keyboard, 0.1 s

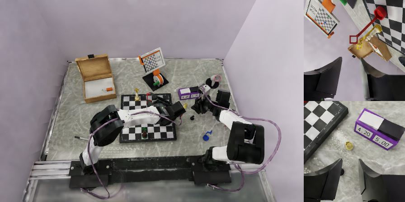R 272 869 504, -56 53 64, 76 2 65, 36. L 17 794 498, -19 50 85, -48 70 -52, 40. Camera 953, 2 86 52, 100 -2 0

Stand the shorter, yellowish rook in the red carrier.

R> a1 f3 q1 x1 L> x1
